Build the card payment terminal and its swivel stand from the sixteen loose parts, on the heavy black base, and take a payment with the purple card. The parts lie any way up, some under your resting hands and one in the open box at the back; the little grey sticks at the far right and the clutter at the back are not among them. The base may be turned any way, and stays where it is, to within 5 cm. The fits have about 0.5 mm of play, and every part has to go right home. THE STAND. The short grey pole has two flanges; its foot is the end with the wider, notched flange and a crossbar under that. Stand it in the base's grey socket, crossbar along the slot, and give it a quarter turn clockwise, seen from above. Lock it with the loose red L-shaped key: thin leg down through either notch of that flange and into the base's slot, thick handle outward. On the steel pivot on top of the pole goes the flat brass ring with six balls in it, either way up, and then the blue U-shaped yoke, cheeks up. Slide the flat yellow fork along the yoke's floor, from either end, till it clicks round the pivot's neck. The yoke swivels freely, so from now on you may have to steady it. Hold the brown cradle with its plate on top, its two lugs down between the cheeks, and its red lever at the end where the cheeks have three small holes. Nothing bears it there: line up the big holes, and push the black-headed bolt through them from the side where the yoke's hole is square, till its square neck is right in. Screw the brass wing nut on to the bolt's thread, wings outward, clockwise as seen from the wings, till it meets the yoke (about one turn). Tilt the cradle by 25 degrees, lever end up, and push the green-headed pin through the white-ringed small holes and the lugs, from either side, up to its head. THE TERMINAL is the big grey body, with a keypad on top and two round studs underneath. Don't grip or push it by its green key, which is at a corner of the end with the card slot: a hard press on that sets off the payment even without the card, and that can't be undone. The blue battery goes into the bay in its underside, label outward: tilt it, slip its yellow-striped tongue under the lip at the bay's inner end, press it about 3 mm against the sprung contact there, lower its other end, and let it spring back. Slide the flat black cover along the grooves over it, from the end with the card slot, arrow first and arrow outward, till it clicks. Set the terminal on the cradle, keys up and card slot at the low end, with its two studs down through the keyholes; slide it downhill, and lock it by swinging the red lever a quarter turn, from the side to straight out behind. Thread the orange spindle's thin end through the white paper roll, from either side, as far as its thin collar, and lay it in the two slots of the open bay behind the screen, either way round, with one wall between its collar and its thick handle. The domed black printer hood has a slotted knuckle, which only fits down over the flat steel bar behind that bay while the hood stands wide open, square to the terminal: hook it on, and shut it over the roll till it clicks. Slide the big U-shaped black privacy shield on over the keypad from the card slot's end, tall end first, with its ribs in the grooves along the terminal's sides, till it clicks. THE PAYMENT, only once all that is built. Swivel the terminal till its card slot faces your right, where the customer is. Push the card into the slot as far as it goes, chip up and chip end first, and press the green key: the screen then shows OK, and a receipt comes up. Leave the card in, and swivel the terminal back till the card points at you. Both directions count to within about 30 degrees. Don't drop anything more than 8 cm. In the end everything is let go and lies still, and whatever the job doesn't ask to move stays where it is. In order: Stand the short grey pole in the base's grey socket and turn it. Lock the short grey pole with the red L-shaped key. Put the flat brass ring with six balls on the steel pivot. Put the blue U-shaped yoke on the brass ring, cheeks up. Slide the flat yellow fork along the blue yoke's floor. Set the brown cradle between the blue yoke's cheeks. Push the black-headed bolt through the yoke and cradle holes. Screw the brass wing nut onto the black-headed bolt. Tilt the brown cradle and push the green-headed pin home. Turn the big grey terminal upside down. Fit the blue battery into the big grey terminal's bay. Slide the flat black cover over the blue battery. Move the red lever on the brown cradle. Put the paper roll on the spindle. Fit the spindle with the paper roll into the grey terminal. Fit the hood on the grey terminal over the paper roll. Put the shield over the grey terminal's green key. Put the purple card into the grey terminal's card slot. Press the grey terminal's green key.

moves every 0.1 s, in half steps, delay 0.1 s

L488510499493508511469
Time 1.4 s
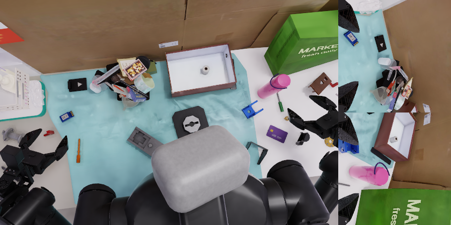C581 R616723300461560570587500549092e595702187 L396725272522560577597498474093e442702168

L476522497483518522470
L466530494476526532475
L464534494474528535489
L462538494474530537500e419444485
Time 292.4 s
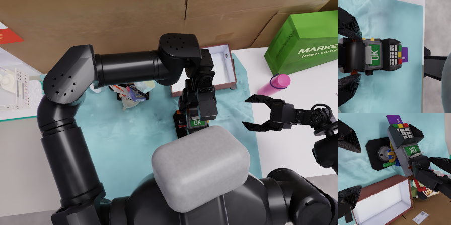C581 R565719287439577521513483598068e637662195 L524716285502594465401498489067e442634285

hold
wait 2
L499476510
L498454518
L485436526
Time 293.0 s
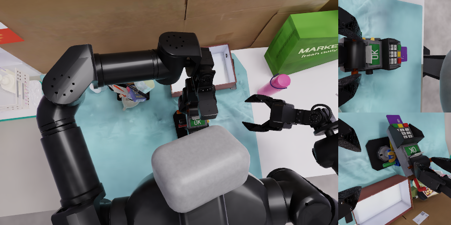C581 R565719287439577521513483598069e637662195 L523713286502593464401498489067e441633284

L467434524e467480488
L457444521e459482485
L458456513
L473476507
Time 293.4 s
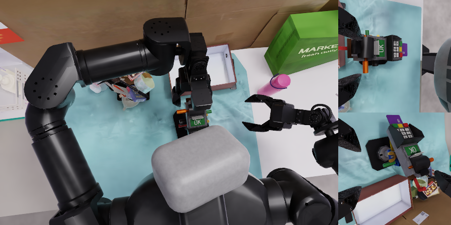C581 R565719287439577521513483598069e637662195 L517702290502594465401498489067e437629283

L492492503
hold
hold
hold
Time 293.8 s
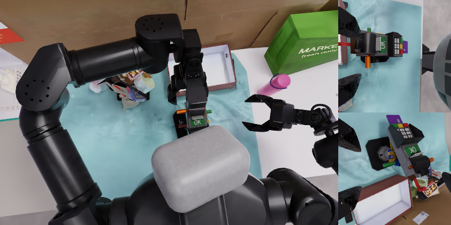C581 R565719287439577521513483598069e637662195 L514700290503594465401498489067e434628282

hold
hold
hold
hold
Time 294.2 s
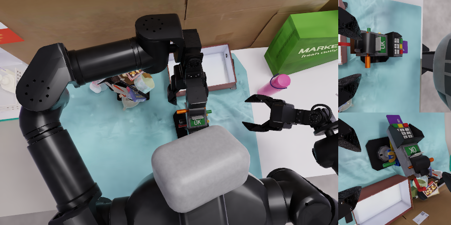C581 R565719287439577521513483598069e637662195 L514700290503594465401499489067e434628282

hold
hold
hold
hold
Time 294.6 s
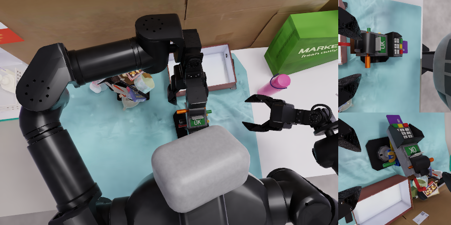C581 R565719287439577521513483598069e637662195 L514700290503594465401499489067e434628282

hold
hold
hold
hold
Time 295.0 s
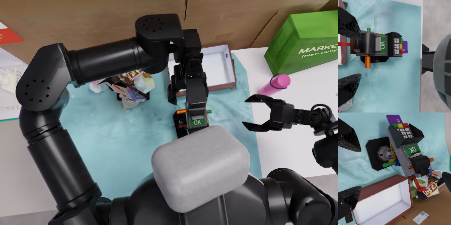C581 R565719287439577521513483598069e637662195 L514700290503594465401499489067e434628282

done
